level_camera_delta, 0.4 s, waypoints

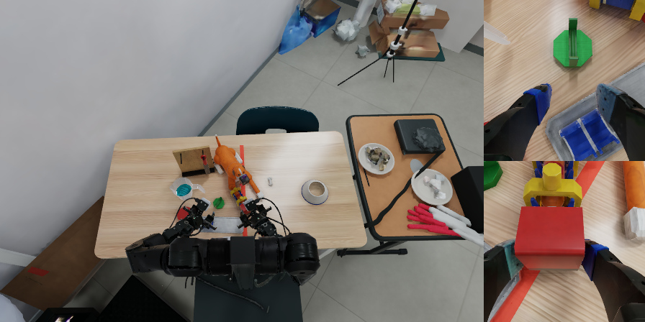R 5 1244 392, -39 65 65, 86 0 51, 46. L -163 1215 376, 38 71 59, 84 2 -55, 39. Camera 1276, -1 89 46, 100 1 0

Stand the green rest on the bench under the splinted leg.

R499497502501500501454 L511514512500499499499
